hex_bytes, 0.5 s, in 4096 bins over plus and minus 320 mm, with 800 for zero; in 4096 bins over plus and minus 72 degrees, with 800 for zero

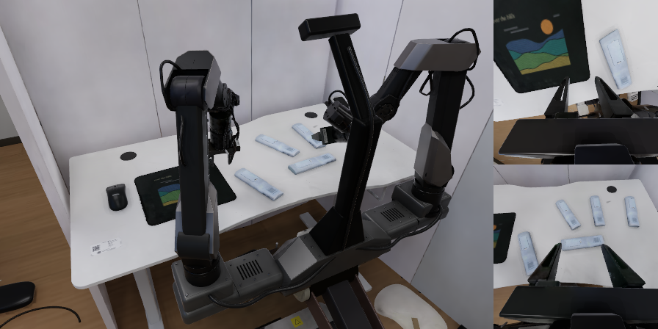R 241 522 880, -28 53 80, 95 1 33, 71. L -79 575 811, -6 97 25, 97 -1 24, 44. Camera 694, 0 59 81, 100 0 0

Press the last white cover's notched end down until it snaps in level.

done
